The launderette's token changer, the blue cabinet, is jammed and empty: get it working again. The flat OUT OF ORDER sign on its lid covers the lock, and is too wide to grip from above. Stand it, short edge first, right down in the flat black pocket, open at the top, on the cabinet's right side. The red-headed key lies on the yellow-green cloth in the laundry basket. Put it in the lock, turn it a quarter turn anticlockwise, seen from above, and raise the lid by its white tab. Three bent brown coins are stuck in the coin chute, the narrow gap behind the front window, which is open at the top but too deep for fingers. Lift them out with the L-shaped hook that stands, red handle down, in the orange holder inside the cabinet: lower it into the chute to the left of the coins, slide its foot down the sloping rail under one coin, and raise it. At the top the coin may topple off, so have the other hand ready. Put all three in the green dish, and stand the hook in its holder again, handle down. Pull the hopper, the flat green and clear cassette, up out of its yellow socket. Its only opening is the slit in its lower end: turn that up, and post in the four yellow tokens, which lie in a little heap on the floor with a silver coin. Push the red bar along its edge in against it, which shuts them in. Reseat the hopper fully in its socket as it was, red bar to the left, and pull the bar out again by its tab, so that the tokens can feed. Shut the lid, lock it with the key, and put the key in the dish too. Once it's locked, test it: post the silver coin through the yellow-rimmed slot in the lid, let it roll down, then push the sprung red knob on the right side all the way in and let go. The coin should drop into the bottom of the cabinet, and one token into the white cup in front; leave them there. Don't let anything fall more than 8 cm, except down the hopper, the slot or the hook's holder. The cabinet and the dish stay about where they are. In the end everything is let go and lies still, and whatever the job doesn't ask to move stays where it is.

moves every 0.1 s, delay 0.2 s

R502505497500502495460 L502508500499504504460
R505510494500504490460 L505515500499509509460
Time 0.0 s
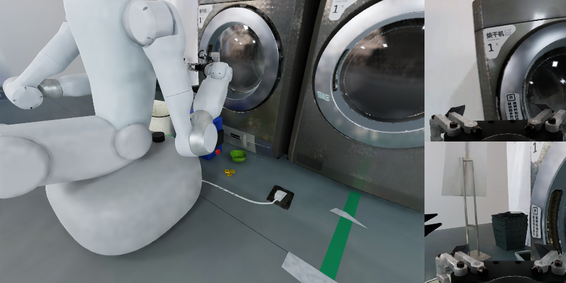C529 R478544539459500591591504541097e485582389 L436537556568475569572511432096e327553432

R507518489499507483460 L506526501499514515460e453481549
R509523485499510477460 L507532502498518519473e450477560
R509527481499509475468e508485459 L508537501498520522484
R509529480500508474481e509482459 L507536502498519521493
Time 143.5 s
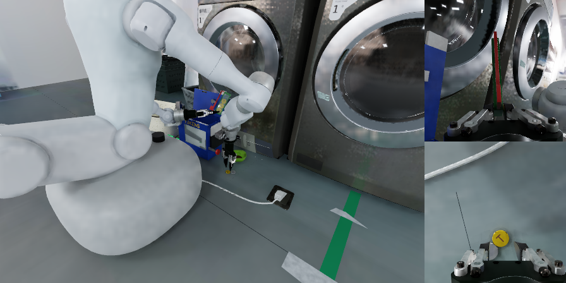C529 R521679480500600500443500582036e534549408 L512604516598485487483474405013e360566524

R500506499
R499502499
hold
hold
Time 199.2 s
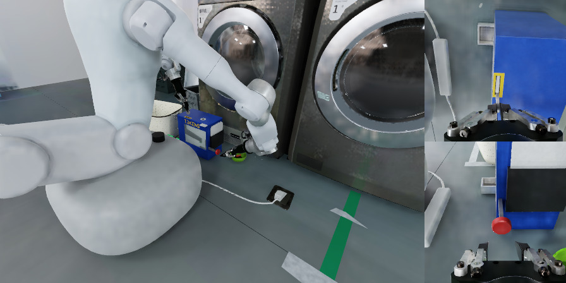C529 R514660494436557551563501578040e532552399 L464615536533591474561500579004e358505558

L499503502
hold
hold
hold
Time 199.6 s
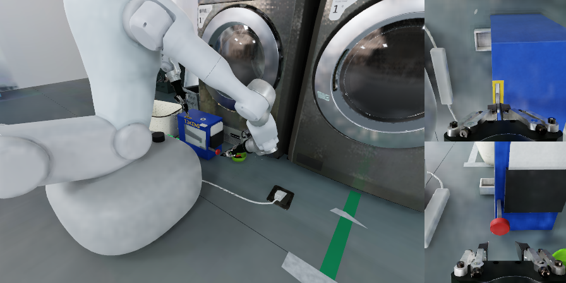C529 R514660494436557551563501578040e532552399 L463617536532591475563499577004e359505558

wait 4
L500503500
L500506499
L500505499
L500505499
L500507500
L499506499
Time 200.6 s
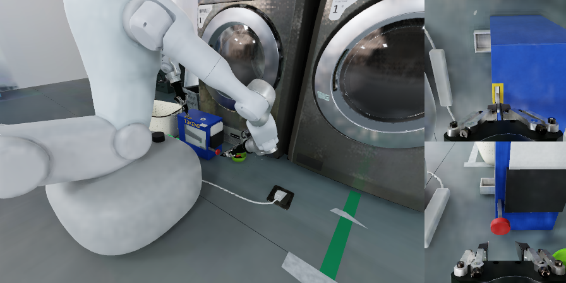C529 R514660494436557551563501578040e532552399 L464619536533591475563499577004e360506558

L499506499
L500506499
L500506499
L500503500
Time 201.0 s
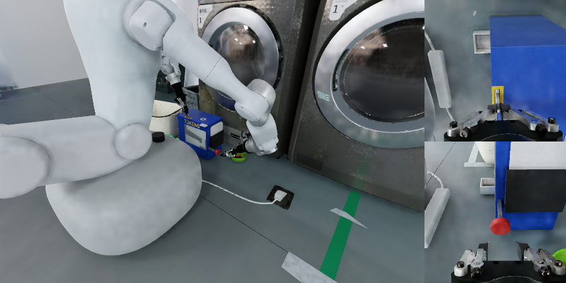C529 R514660494436557551563501578040e532552399 L463621536533591475563499577004e360507558

hold
hold
hold
R500500500500501500469 L500500499499500500515
R500500500500501500469 L500500499499500500515
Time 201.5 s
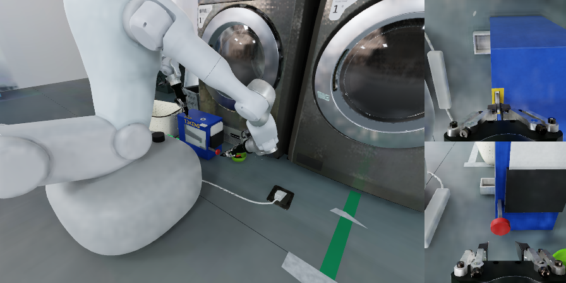C529 R514660494436557551563501578040e532552399 L463622536533591475563499577004e361507558

R501500500500500500479 L500500500500500500512
R502500500500500500495
R502500501
hold
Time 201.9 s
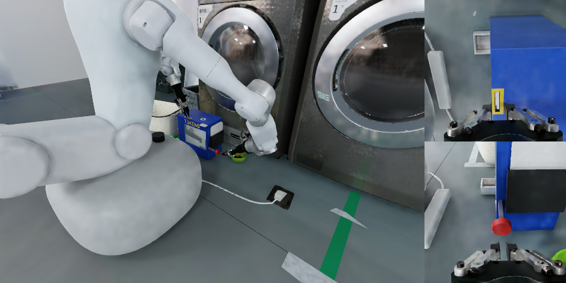C529 R514660494436557551563501578009e532552399 L463622536533591475564499577017e361507558

hold
L496490502
L493481506
L493480508496489496500
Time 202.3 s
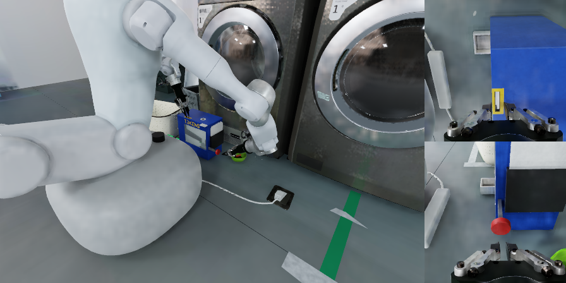C529 R514660494436557551563501578009e532552399 L463621535532591474564499577017e358507557

L494483505492479492500
L490492500489472492500
L493494496488470491500
L493495495488469493500
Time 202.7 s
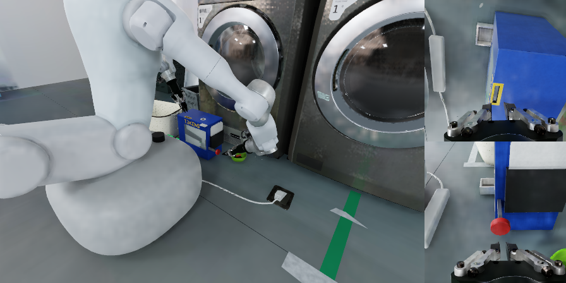C529 R514660494436557551563501578009e532552399 L461614538547585476541503591017e346506553

L492495496488468495500
L493494495489467497500
L492495494489467500500
L494494493489469503500
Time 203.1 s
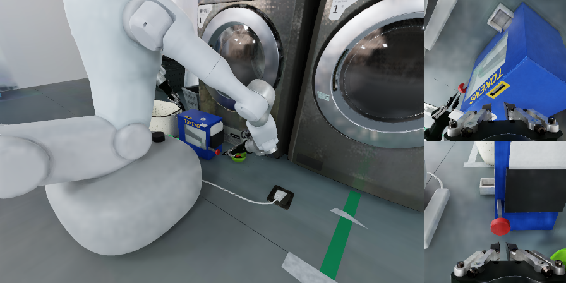C529 R514660494436557551563501578009e532553399 L459612538563577490494517598017e334508547

Re497503496 L493493494490469505500e493507494
Re497504496 L493492494493470510500e504512501
L492492492494472514500
L498489491497480514500
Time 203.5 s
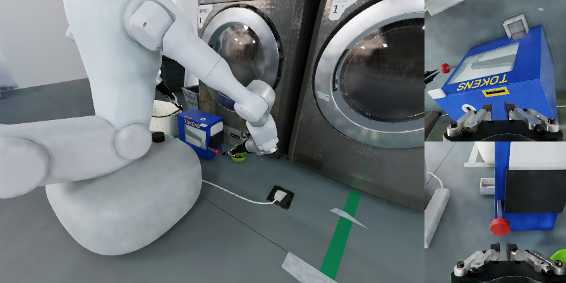C529 R514660495436556552563501578009e531553399 L454611537554583509447526580018e333510545

L497491495500486515500
L500493499501491510500
L502495499501495506500
L500498501500497503500
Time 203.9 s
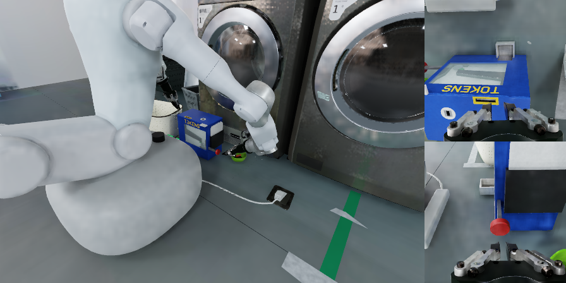C529 R514660495436557552563501578009e531553399 L452609534534593517425515564018e342515550

L503498502
L501499503
L500499503
L500499503
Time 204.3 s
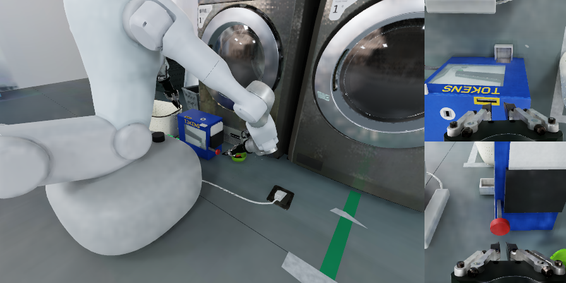C529 R514660495436557552563501578009e531553399 L452608534531594517423514563018e346516552

L500499503
L500499502
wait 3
R493500506
R485499512
R478498517
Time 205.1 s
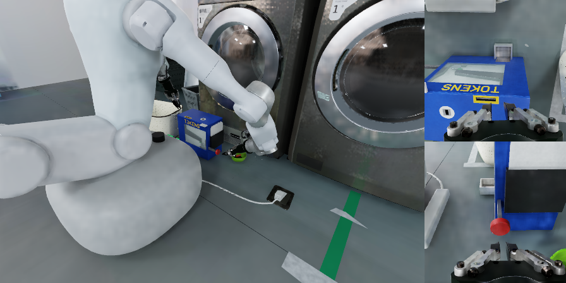C529 R514660495436557551563501577009e531554399 L452608534531593518423514563018e345516552

R476498517
R477499517
R477499517
R479498515
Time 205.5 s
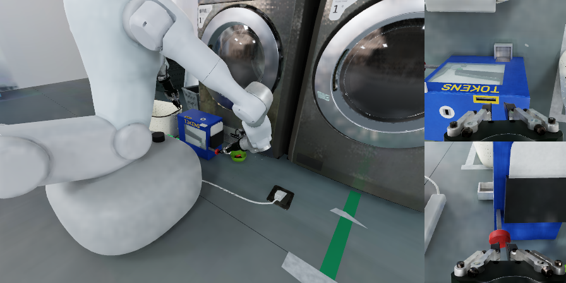C529 R507660501436557552564501577009e530555400 L452608534531593518423514563018e345516552

R480497514
R483497511
R485497510
R490497506
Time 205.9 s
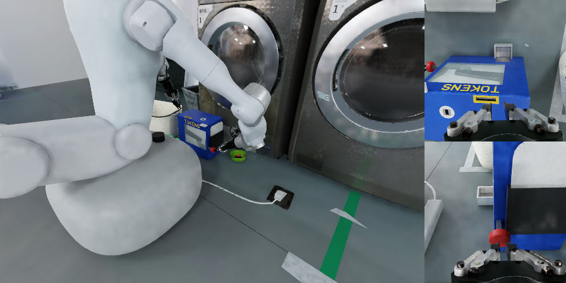C529 R501660506436558552564501577009e529556402 L452608534531593518423514563018e345516552

R493498503
R495498503
R495498503
R503498496
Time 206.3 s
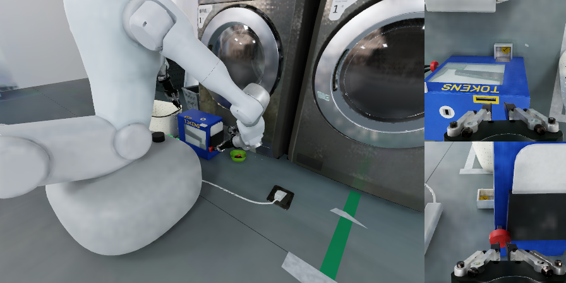C529 R500660507436557551563501577009e529556402 L452608534531593518423514563018e345516552

R511498489
R522499481
R528499478
R524499481e500499489
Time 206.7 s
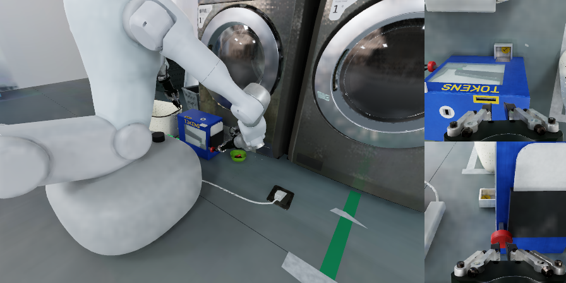C529 R504660503435557551562501578009e529556401 L452608534531593518423514563018e345516552

R519500486e499501491
R510499495
R505499499
hold
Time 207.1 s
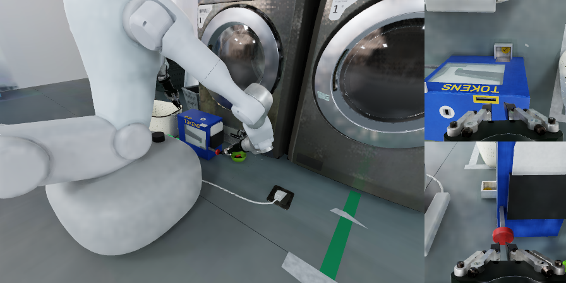C529 R511660497435557551563501578009e530555399 L452608534531593518423514563018e345516552

hold
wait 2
R505493496500500500540 L497491498500500500540
R510487492500500500540 L494483497500500500540
R521475484500500499540 L492472494501501500540
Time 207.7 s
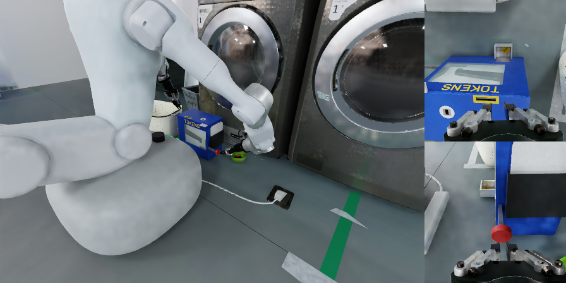C529 R511659496435557551563501578019e531554397 L452607534530594518423513562029e344515551

R528466479501500499540 L489467492501501500540
R529467479501501499540 L493473493500501499538
R525472482500500499534 L496483495500501499524
R515480488500500500518 L498493497500501500510
